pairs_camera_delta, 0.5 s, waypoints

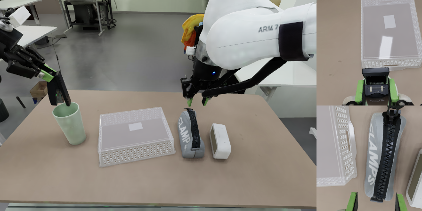R 130 -10 593, -9 70 71, 99 -1 13, 45. L -331 -92 535, 63 50 59, 23 62 -76, 26. Camera 566, 2 -78 -62

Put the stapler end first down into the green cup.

R: position x=+114 y=+40 z=+35 rotation rx=-7.2 ry=+10.3 rz=+4.4 grip=+1 | L: position x=+2 y=-1 z=+0 rotation rx=+0.0 ry=+0.0 rz=-0.3 grip=-26
